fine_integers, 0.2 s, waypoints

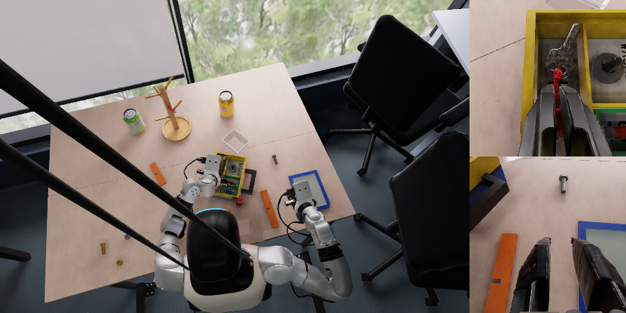R 244 -253 100, 82 18 -54, 21 -98 -1, 18. L 365 -2 68, 68 -22 -70, -30 -95 0, 4. Camera -87 -39 1041, 46 -3 -89, -11 -99 -2
24414,-25286,9975,-26459,-2765,-14535,1795,36536,-162,6800,27590,-4286,11541,415

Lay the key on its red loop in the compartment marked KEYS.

24436,-25286,9996,-26475,-2749,-14509,1828,36448,-165,6195,27582,-4329,11529,0
